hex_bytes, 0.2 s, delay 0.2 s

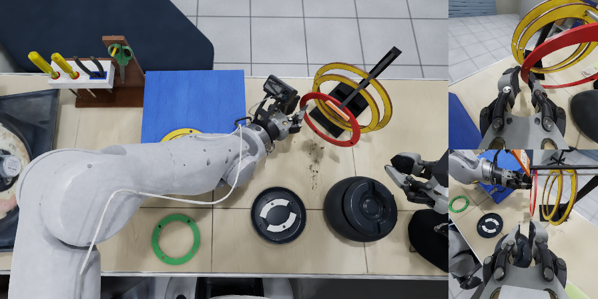R 336 521 116, -61 51 61, 71 0 70, 17. L 192 619 290, 73 25 64, 68 -24 -69, 14. Camera 753, 0 96 28, 100 0 0

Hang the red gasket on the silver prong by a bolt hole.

800800800800800800DAF8388018E9800800800FFF
